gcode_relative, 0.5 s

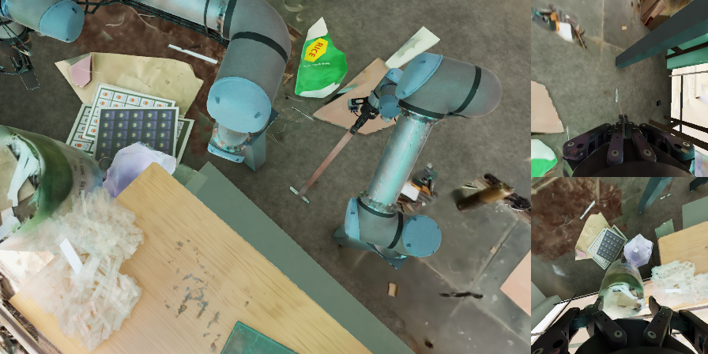R 370 -709 1185, 35 -17 -92, 35 94 -4, 88. L -301 -8 544, 51 1 -86, 86 2 51, 4. Camera 285 -5 1968, -13 -11 -99, -65 76 0

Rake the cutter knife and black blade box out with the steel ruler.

T1 G91 G1 X0.0 Y0.0 Z0.0 A0.0 B0.0 C0.0 S87.4
T2 G91 G1 X3.0 Y0.2 Z29.7 A0.0 B0.0 C0.0 S0.0
